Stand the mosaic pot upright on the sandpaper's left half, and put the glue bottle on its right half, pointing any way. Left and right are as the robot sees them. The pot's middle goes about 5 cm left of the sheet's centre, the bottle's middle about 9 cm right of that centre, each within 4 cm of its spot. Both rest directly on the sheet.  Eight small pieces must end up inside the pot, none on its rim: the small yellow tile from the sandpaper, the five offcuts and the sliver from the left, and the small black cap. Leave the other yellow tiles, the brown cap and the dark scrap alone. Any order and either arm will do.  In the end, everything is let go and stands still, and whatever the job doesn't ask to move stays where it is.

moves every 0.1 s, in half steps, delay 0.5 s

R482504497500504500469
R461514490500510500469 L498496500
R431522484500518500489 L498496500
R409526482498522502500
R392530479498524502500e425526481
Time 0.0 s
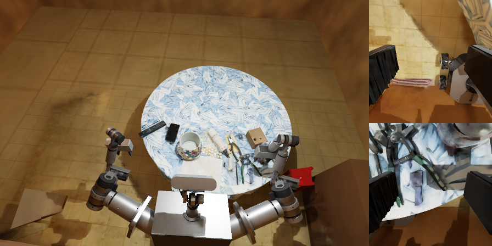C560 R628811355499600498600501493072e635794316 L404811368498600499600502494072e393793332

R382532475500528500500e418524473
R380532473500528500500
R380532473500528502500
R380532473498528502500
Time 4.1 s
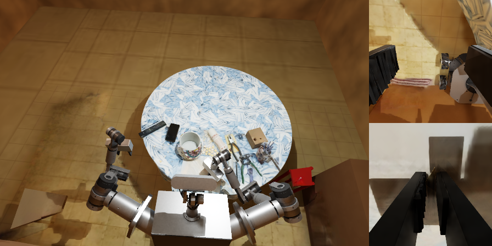C560 R548841339500600501563501422011e589803296 L404811368498600499600502494072e393793332

R502480502 L518498503500500500478
R502458502 L539494508500498500478
R509446511504482502500 L569488514500498500492
R517444517506466502500e523490555 L593484518500498502500
R525454522508452502500e540492558 L610480523502496502500e572478538
R528466526512440501500 L618478525e572474538
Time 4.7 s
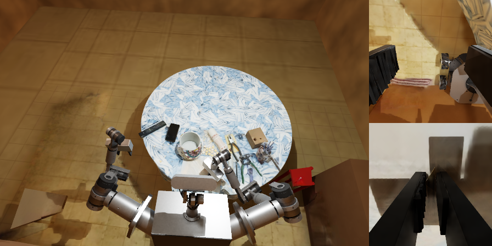C560 R549841338501600499563499422011e590803298 L405810368497600498600503494058e396793334

R530472526512438501500 L620478525500498500500
R534472526510438501500 L620478525500496500500
R536472528510438501500 L622478523502496502500
R534474528512438501500 L622480523
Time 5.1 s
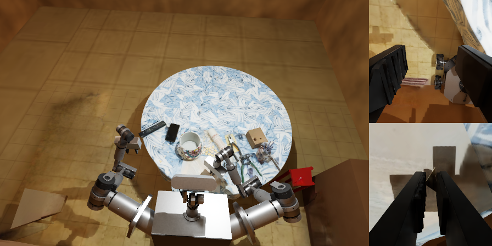C560 R551829342499600503579503439011e593801305 L423807371496600498600504498052e408791339

R534474526512438501500 L620482523500498500500e568452524
R534474526510438501500 L620484523500496502500e561448522
R536472528510438501500e547486521 L618490525500496502500
R536472528510438501500e545486517 L620494523500496502500
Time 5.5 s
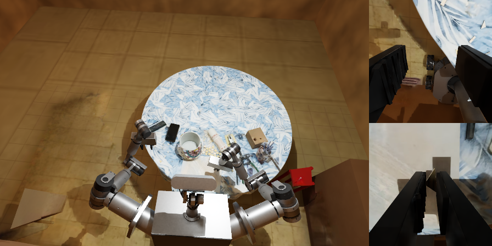C560 R558824347495599509598507483011e604799314 L448803376496600498600504501052e424784345

R529478522508446502500 L605498520
R525482518508456502500 L593500518502498502500
R515490511504476500500 L563500512e527456510
R506496504 L540498506500498500500e511466513
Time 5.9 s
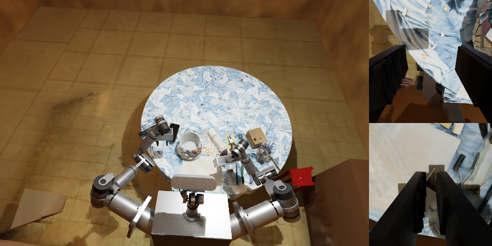C560 R565818352488599513595507532011e615796320 L474801382495600498600505504052e439774349

L516498505
L504500502
hold
hold
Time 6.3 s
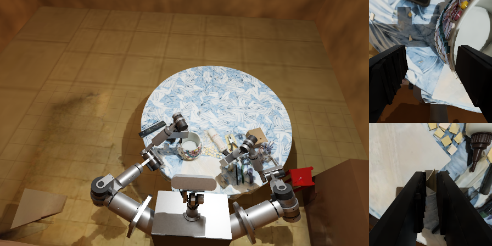C560 R570814356484598513579505560011e623794323 L494801385495600499600505506052e450765350

L500516500
L500534500
L498552498
L498562498
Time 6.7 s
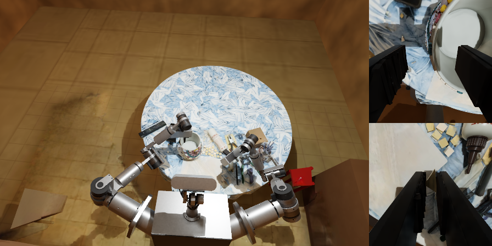C560 R570814356483598513579505561011e623793323 L496802386494600499600506507052e450763351

L496552498e476518499
L496536498e476508505
L494518500500500502460
L498506500500500500460
L500500500500500500474
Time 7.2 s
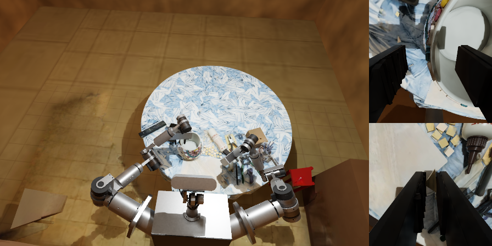C560 R570814356483598513579505561011e623793324 L496810386495600499600505507052e449766350

L500500500500500500485
L500500500500502500489
L500500500500500500489
L500500500500500500489
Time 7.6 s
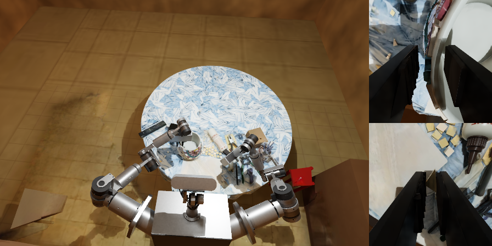C560 R570814356483598513579505561011e623793324 L496815386494600499600506507016e446768350

hold
hold
hold
hold
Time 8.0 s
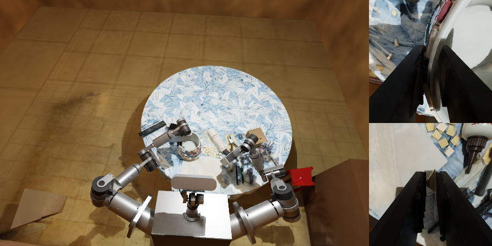C560 R570814356483598513579505561011e623793324 L494816386493600499599507508012e446768350

L500486500
L500474498
L505462486
L506456472
L511474445e498506496
L513490423e497522486
L511498413
L513500411
L514500409
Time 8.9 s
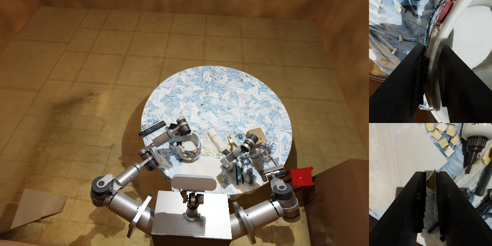C560 R570814356483598513579505561011e623793324 L494809382492600498599508508012e447768350

L514500409e509520477
L511504423e499512488
L506510438
L506520460
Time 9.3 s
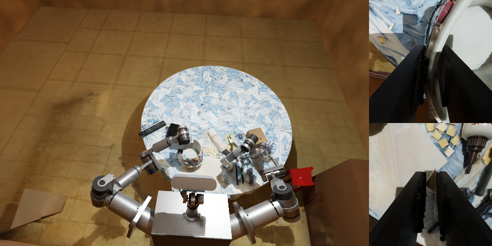C560 R570814356483598513579505561011e623793324 L497808362492600498599508507012e448772345

L505530476
L501530490e475500518
L500526496e472490528
L496514504
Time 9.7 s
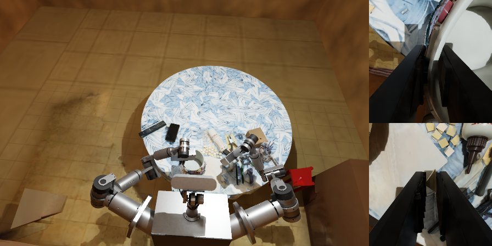C560 R570814356483598513579505561011e623793324 L499809347492600498599508507012e449776341

L498508502
hold
Le495492510
Le495492510
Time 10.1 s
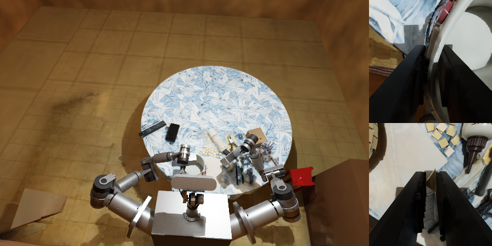C560 R570814356483598513579505561010e623793324 L499815345493600498599508507012e447778341

hold
hold
hold
hold
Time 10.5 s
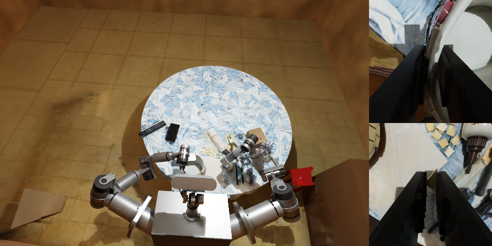C560 R570814356483598513579505561010e623793324 L500815345493600498599507508012e446777342

hold
L500498500500500500523
L500498500500500500523
L500480500500500500510
L500460500e504466526
L493432508e502450538
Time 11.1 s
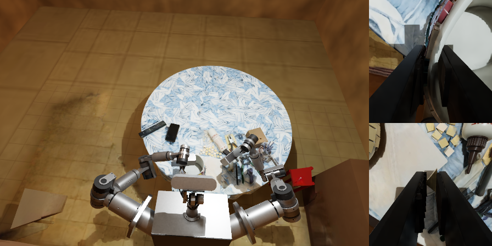C560 R570814356483598513579505561010e623793324 L499815345493600498599507507012e445777343

L481412519502504500500
R484490497e474504500 L451448547502510496500
R470478494502502502500e454500507 L418490573500512494500
R443460487 L401510582500512496500
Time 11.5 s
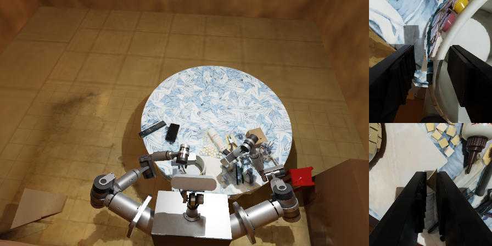C560 R570814356483598513579505561010e623793324 L500809345494600498600507507035e445773346

R425450485 L403510582500512494500
R403448482502498506500 L412510573500510496500
R392454479504498508500 L422508565500508498500
R386470475506498508500 L445506543500506498500
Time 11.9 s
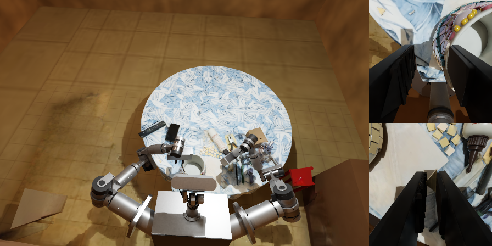C560 R567812355483598513580505560010e617792325 L490800354496600499600504501035e439768353

R382482473506498508500e389498457 L464504528500504498500
R384506473504498508500 L483502513
R388526471504500508500 L494500504
R433568478491500487500
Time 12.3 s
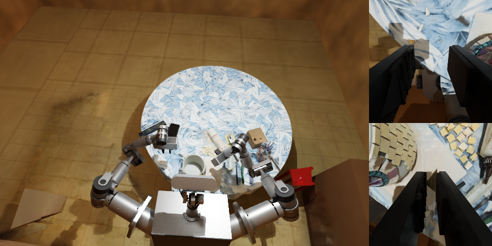C560 R549802352480597515580507560010e600789328 L472802370499600500600501491035e420769357

R469604486476498467500
R488600493476500469500
R498588494480500475500
R502560498487500483500
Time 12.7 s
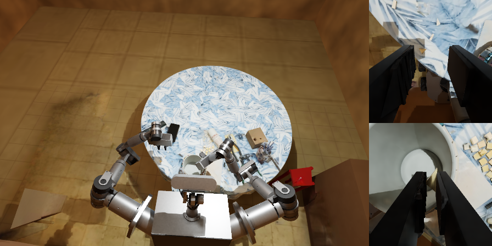C560 R525802347475595520580508560009e582788322 L467802374500600500599500490035e413769358

R500500500500500500500
R500500500500500500500
R502514500
R502506498
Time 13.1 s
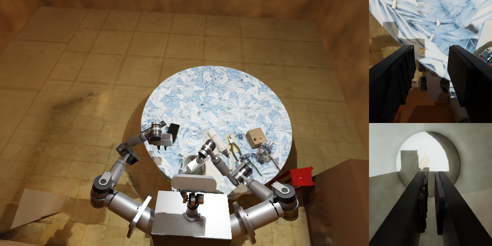C560 R521824345496600504581501559008e576789317 L467802374500600500599500490035e413769358

R500500500
hold
R498480500504500506509
R498460500509500511509
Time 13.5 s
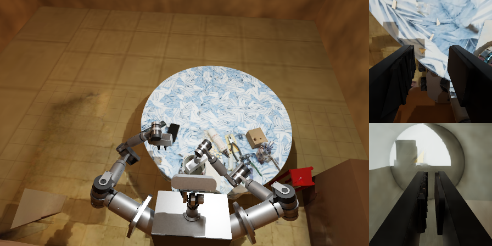C560 R521826345499600502581500559007e575788316 L467802374500600500599500490035e413769358

R500428502513500519500
R500404502520500527500
R531404510518508527509
R563410516511516523509
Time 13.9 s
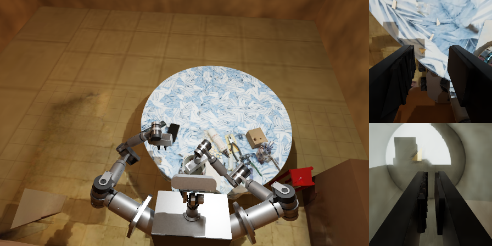C560 R521824345497600504581500559013e575789316 L467802374500600500599500490035e413769358

R594450524501526510500
R614490527490530501500
R618520527486534497500
R616538525486538493500
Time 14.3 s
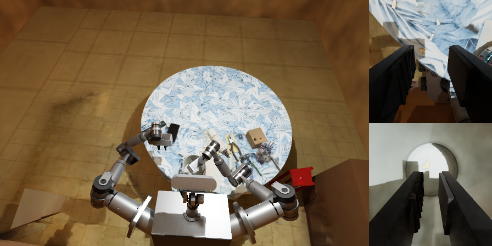C560 R522806345480597516580507559022e578789317 L467802374500600500599500490035e413769358

R606562522483544489500
R595580518483546489500
R583592513483544487500
R573596512483544487500
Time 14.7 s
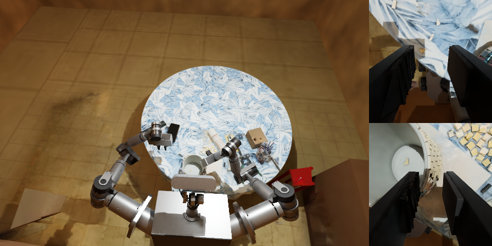C560 R544801351480597516591513540025e587791320 L467802374500600500599500490035e413769358

R550590505487538489500
R530582500489532491500
R514560497490522495500
R506540498492514496500
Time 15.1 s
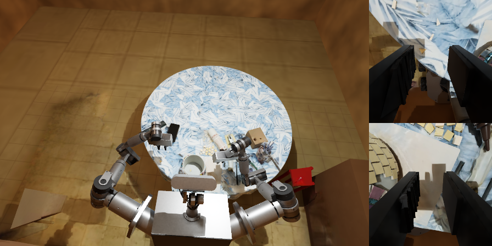C560 R566819355493599508600507503025e599798315 L467802374500600500599500490035e413769358

R500520500498506498500
R500506498
hold
hold
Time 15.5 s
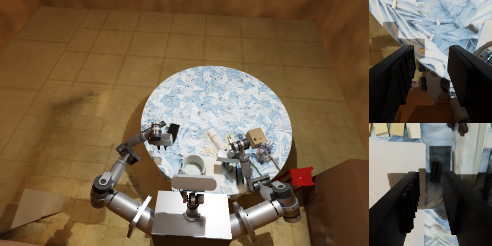C560 R573834356500600501598500481025e603801309 L467802374500600500599500490035e413769358

hold
R500510502500508500500
R500520502500514500500
R500524500498508500500
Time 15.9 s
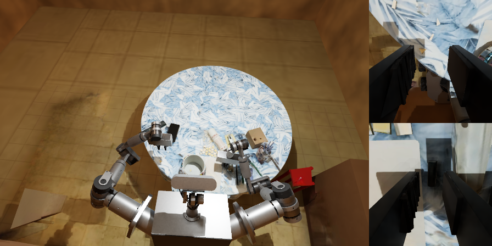C560 R573836356501600500598499480025e603802307 L467802374500600500599500490035e413769358

R500524500
R500516500
R500508498
R500504498500500500483
R500502500500500500483
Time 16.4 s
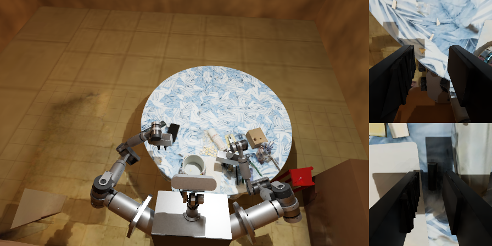C560 R573839357501600500597499474025e603802306 L467802374500600500599500490035e413769358

R500500500500500500495
hold
hold
hold
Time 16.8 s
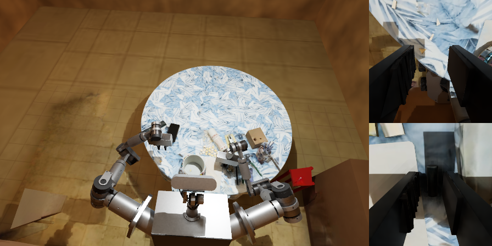C560 R573841356501600500596499474013e603803305 L467802374500600500599500490035e413769358

R498480500
R498458500
R482424499506484504500
R466400496512470505500
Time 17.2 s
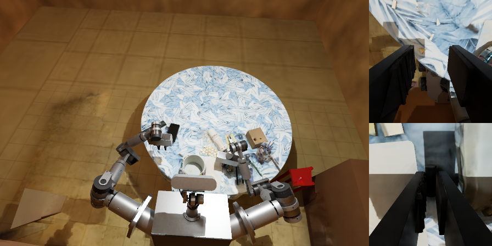C560 R573841357501600500596499474010e603802306 L467802374500600500599500490035e413769358

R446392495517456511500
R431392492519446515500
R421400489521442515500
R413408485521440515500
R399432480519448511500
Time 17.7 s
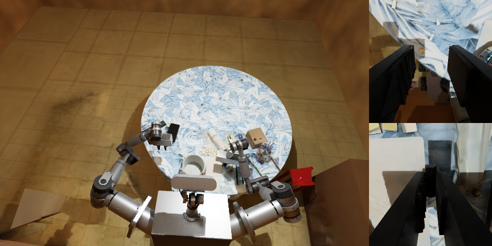C560 R570827355499600503599502483010e600800311 L467802374500600500599500490035e413769358

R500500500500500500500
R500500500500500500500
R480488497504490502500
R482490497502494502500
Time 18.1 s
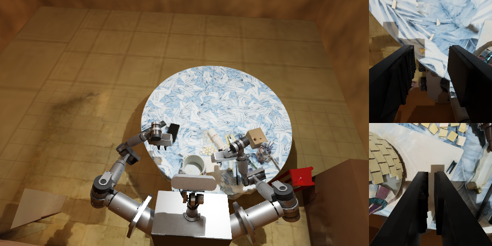C560 R553806352484598513596512527006e594794319 L467802374500600500599500490035e413769358

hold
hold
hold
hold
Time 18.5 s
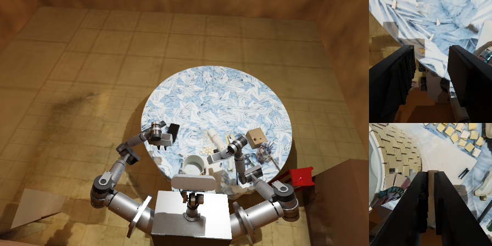C560 R546803351481597515592513537006e590792321 L467802374500600500599500490035e413769358

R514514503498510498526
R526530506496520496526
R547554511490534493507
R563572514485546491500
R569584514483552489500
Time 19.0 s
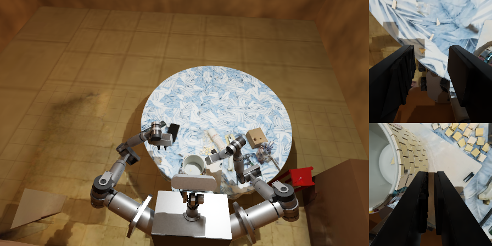C560 R546803351481597515592513537006e589792320 L467802374500600500599500490035e413769358

R571590514481556489500
R551584509483550491500
R530578504485542491500
R514558499490530495500
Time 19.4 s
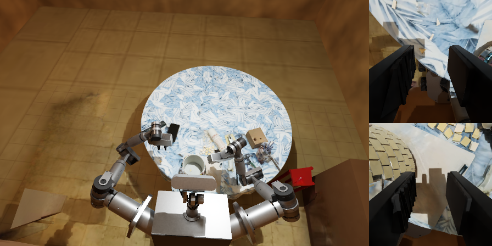C560 R557815354490599511599509508032e594796315 L467802374500600500599500490035e413769358

R504540496494520496500
R500520498498508498500
R500506498
hold
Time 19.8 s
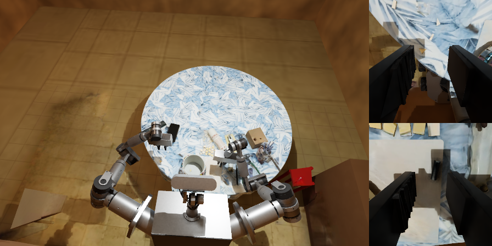C560 R567830357499600503597502474032e598800310 L467802374500600500599500490035e413769358

hold
R500502500
R498504500
R498504500
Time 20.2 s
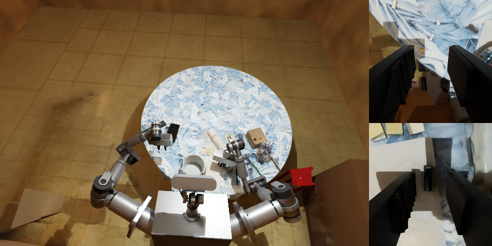C560 R568836356501600501594500466032e598801307 L467802374500600500599500490035e413769358

R498504500498500500500
R498504500
R498504502
R498504502
R498504500
R498504500
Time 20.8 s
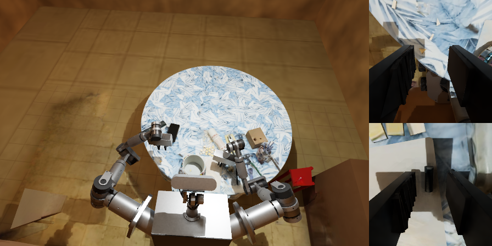C560 R568837356501600500594499466032e598801307 L467802374500600500599500490035e413769358

R500504500
R500506500
R500506500
R500506498
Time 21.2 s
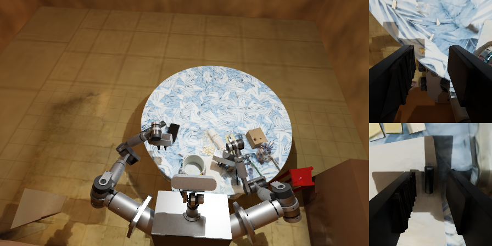C560 R567837357501600500594499466032e598801307 L467802374500600500599500490035e413769358

R500506498e510500505
R500504500e510500505
R502504502
R500504500
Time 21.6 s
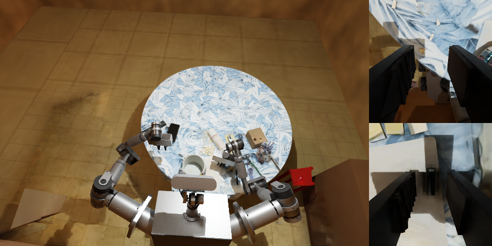C560 R567838357501600500594500466032e598801307 L467802374500600500599500490035e413769358

R500506500
R500506500
R500506500
R500504500
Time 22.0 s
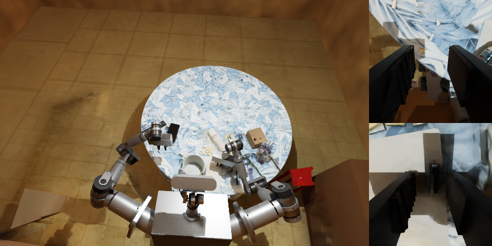C560 R566839356500600500594500467032e599802306 L467802374500600500599500490035e413769358

R500504500
R500506500
R500506500
R500506500
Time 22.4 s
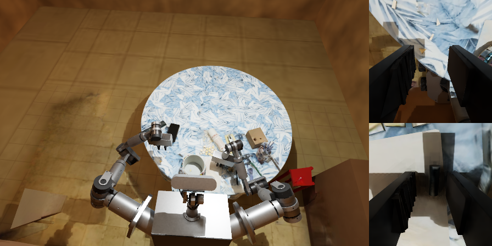C560 R566840356500600500594500467032e599802306 L467802374500600500599500490035e413769358

R500504500
R500504498
R500506500
R500500500
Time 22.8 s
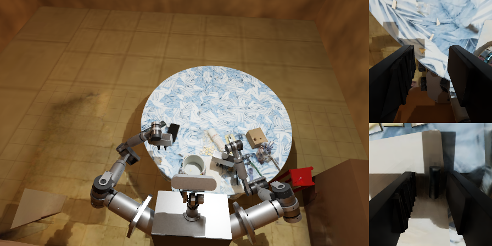C560 R566841356500600500594500467032e599802306 L467802374500600500599500490035e413769358

R500500500
R500500500
R500498500
hold
hold
R500502500
R500502500500500500475
R500502500500500500475
R502500498500500500493
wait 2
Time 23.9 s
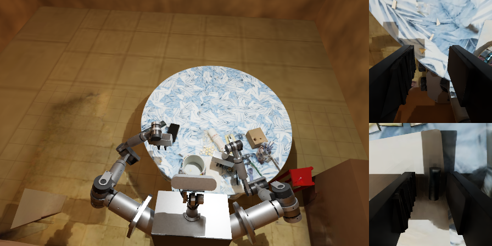C560 R566842357500600500594500467024e599802305 L467802374500600500599500490035e413769358

hold
hold
hold
hold
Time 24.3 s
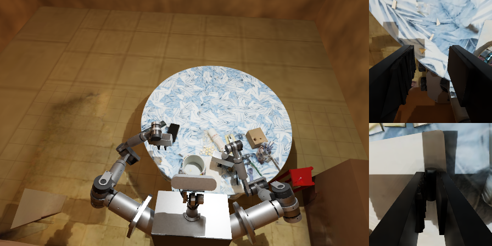C560 R566842357499600501594501467010e599802306 L467802374500600500599500490035e413769358

hold
R500482500
R498462500
R490436501504490502500
R482416499508480504500
R470406498512462507500
R460404496517448511500
R452408495519444513500
R447412491519444511500
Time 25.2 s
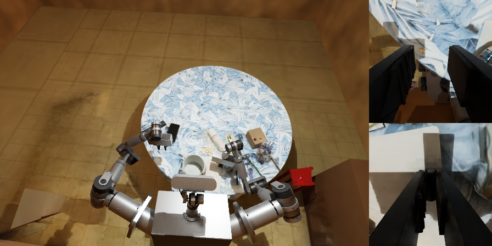C560 R565832355499600501596501471010e598800309 L467802374500600500599500490035e413769358

R437424488519446511500
R427436486517448511500
R407456480514458507500
R390472475516466505500
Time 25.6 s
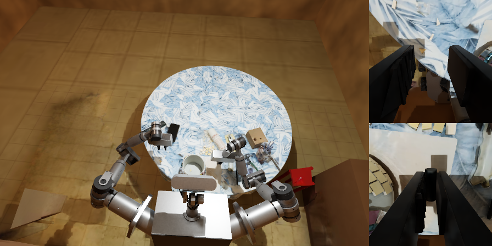C560 R558815354491599509600509504010e595796316 L467802374500600500599500490035e413769358

R388500471516466503500
R390524471514464501500
R431568478493480484500
R467604486476496467500
